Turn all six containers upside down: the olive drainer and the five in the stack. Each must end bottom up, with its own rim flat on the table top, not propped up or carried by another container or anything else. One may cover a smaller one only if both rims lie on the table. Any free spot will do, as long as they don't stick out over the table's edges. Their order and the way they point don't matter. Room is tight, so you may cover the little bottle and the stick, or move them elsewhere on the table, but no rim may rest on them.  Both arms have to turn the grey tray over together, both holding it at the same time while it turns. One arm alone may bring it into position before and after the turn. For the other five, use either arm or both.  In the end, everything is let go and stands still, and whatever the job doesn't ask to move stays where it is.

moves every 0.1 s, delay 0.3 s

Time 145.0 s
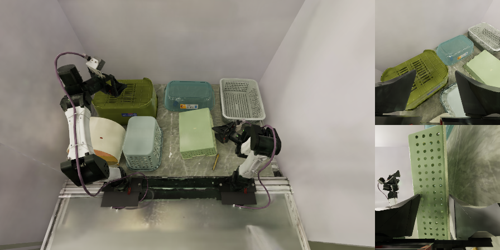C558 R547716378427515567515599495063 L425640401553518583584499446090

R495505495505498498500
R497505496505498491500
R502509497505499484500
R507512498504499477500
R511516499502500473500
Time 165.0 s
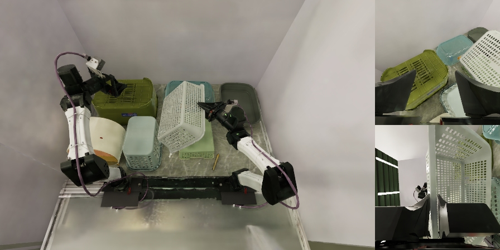C558 R520660384435498576489599494012 L425640401553518583584499446090

R497478491506497506490
R497478492506497506490
R498478492506497506490
R498479492506497506490
R498478492506497506490
R498478492506497506490
R498478492506497506490
R498479492506497506490
R498478492506497506490
R498480492506498506490
R498482493505498505490
R498483493505498505490
R498483493505498504490
R498484493505498504490
R498484493505498504490
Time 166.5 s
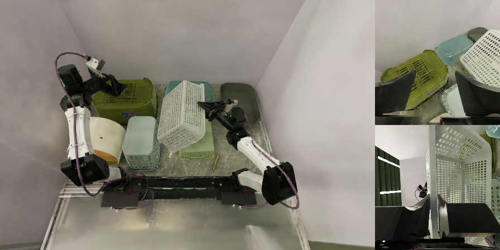C558 R520658384435496576487599494012 L425640401553518583584499446090

R498484493505498504490
R498484493505498504490
R507495492505496504490
R517508490505494504490
R517512491504494503490
R514516495504496502490
R503513496505496502490
R499519496504497501490
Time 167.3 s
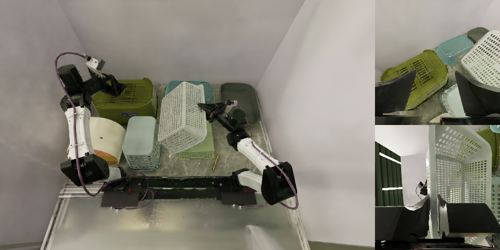C558 R522661382432493573485599495012 L425640401553518583584499446090

R500527499
R501527500
R502525501503500501490
R502524501504500502490
R502522500505501502490
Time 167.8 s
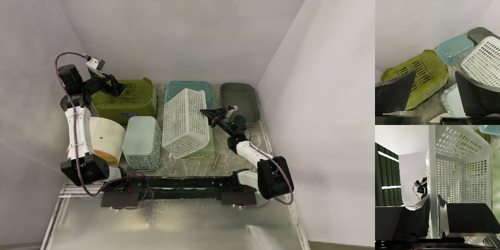C558 R524671381430493571485599495012 L425640401553518583584499446090

R502521500505501502490
R503519500506501502490
R508515500506500499490
R513517500504500496490
R515518500502500494490
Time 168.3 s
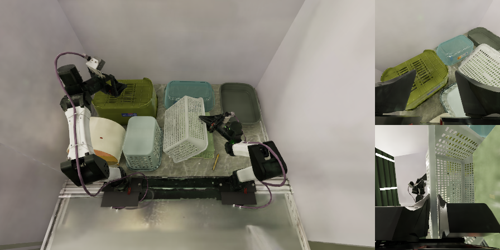C558 R524684381430493571485599494012 L425640401553518583584499446090

R515521501501501492490
R512522501500501491490
R511524500500501490490
R510525499500500489490
R510527499500500488490
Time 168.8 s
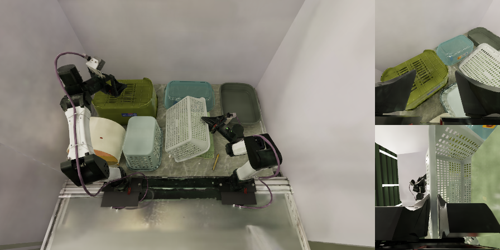C558 R527686382430489571483599499012 L425640401553518583584499446090

R509529499500500487490
R508531499499500486490
R506531498499500486490
R504531498499500487490
R503531498499500487490
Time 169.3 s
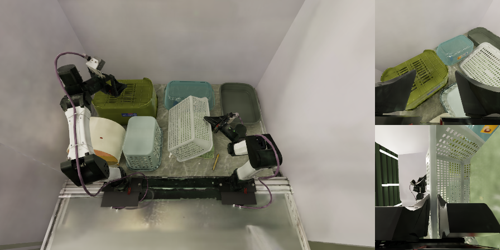C558 R531686382430489571483599500012 L425640401553518583584499446090

R502532498498500487490
R502532498498500487490
R502531498498500487490
R502532498498500487490
R502532498498500487490
R502531498498500487490
R502531498498500487490
R502532498498500487490
R502532498498500487490
R502531498498500487490
R502532498498500487490
R502532498498500487490
R502532498498500487490
R502531498498500487490
R502531498498500487490
R502531498498500487490
R501531498498500487490
R501531498498500487490
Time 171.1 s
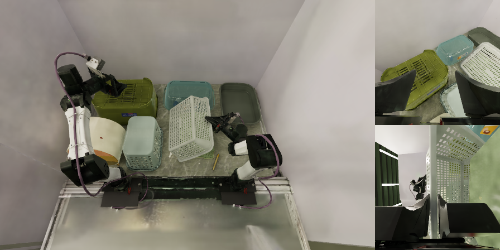C558 R532686382430488571484599500012 L425640401553518583584499446090

R505528499498501483514
R510525500499502479509
R514523501498503476527
R515513502497503479518
R515515504497503479534
R515519506497503479521
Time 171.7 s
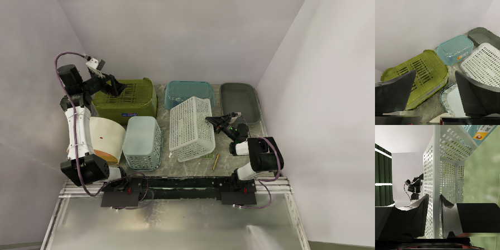C558 R534688382430494572494600502024 L425640401553518583584499446090

R518528506497504476527
R520535505497505474514
R523539504499505477513
R525542504500505480505
R521533505501505486500
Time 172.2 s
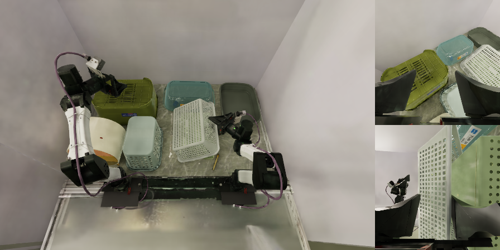C558 R539693381434510574517598502067 L425640401553518583584499446090

R519537502499504491500
R517537501500502494500
R518536501501501495500
R516531501502500496500
R512521500505498497500
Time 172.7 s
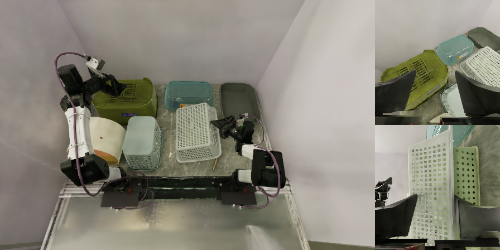C558 R546705382440522577533594499076 L425640401553518583584499446090

R510516501506498497500
R504511500506498497500
R498506499506498497500
R483501497505498498500
R471500495504498498500
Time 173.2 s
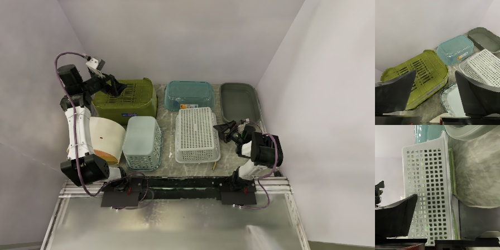C558 R552718382442526578535594495077 L425640401553518583584499446090

R463501494
R465501495
R487509500500504491500
R504514505500506484500
R513515506500506483500
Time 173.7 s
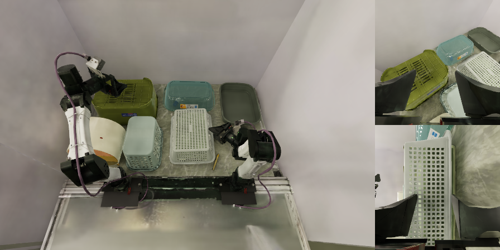C558 R543719380439523576537593502077 L425640401553518583584499446090

R516511505500504486500
R516509504498503491500
R516508503497502494500
R516506503497502495500
R512503503498500496500
